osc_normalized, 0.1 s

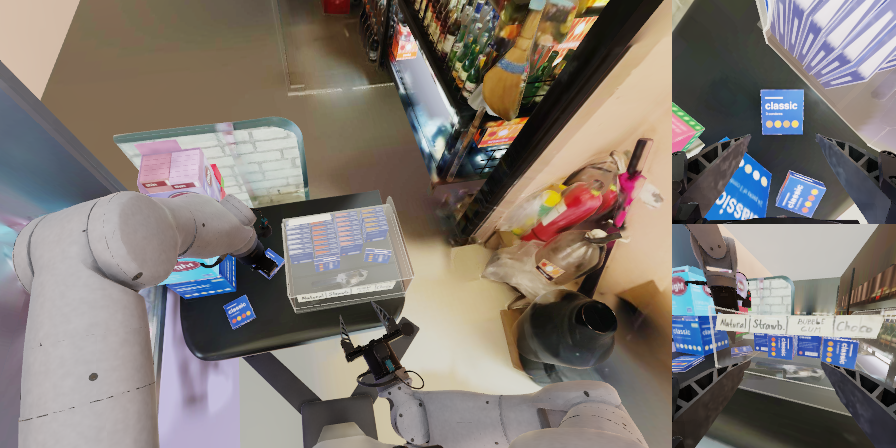R 296 -69 82, 95 30 0, 30 -95 0, 81. L 457 174 56, 5 -4 -100, -69 -72 0, 78. Camera 115 6 868, 48 -6 -88, -12 -99 0

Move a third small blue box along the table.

[0.000, 0.000, 0.000, 0.000, 0.000, 0.000, -0.98, 0.006, 0.003, -0.032, 0.000, 0.000, 0.000, -1.00]
